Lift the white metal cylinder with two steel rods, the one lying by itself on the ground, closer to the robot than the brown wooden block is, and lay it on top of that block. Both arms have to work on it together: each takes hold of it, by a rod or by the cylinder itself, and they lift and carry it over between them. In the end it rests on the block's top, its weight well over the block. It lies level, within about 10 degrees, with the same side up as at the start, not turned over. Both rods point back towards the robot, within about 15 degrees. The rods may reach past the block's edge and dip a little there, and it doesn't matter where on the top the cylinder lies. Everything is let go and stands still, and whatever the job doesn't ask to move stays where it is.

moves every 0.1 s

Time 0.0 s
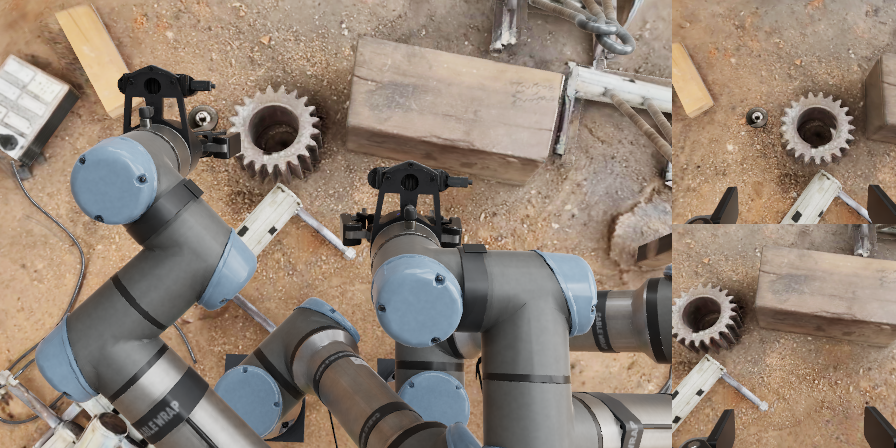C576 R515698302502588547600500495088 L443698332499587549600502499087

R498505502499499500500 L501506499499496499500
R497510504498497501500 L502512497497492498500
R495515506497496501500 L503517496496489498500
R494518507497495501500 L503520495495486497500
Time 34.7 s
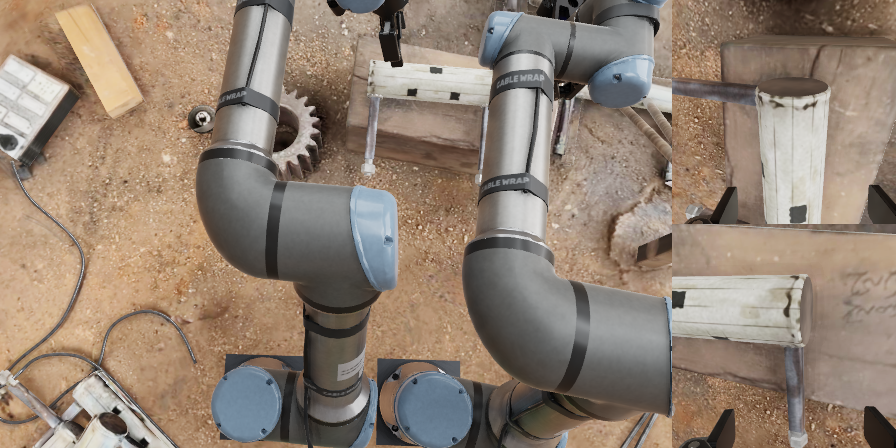C576 R572751367470595491595529490088 L522751393523595477510521597088

hold
hold
hold
hold
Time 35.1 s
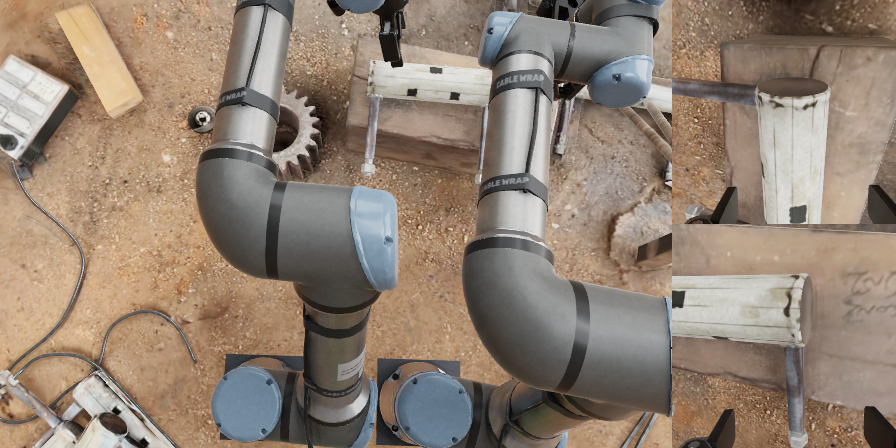C576 R572751367470595491595529490087 L522751393523595477510521597088

hold
hold
hold
hold
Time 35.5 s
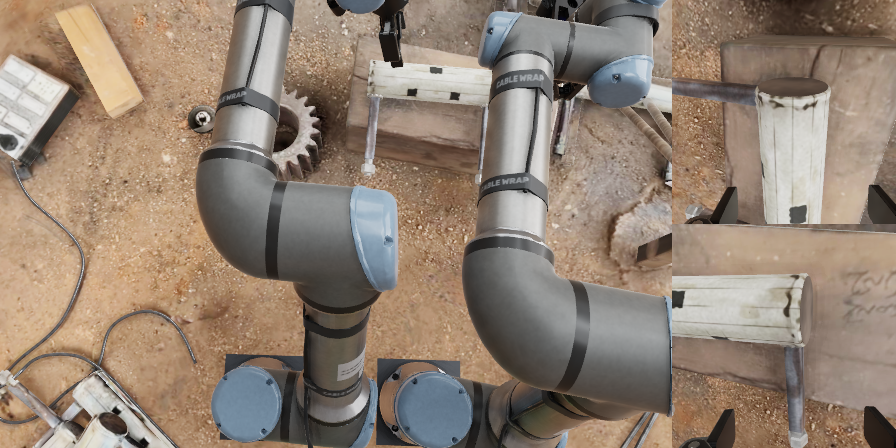C576 R572751367470595491595529490087 L522751393523595477510521597088

done
